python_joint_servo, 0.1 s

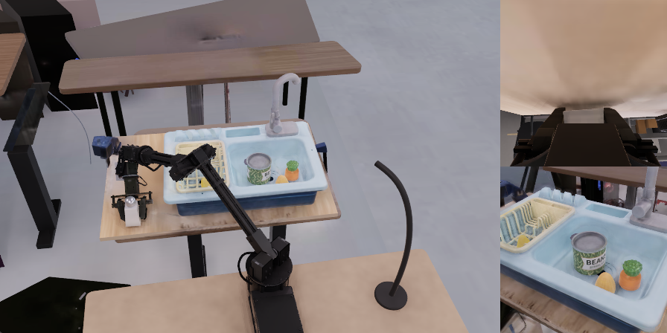R joints 40 51 -31 31 109 42, 232 295 -11, -80 0 -61, -4 -100 4, 35. Camera -665 147 927, 74 -12 -67, -15 -99 0
arm.servo_j([0.691, 0.898, -0.537, 0.542, 1.903, 0.727])
arm.gripper.move(0.035)

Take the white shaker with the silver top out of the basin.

arm.servo_j([0.689, 0.903, -0.540, 0.536, 1.904, 0.727])
arm.gripper.move(0.051)
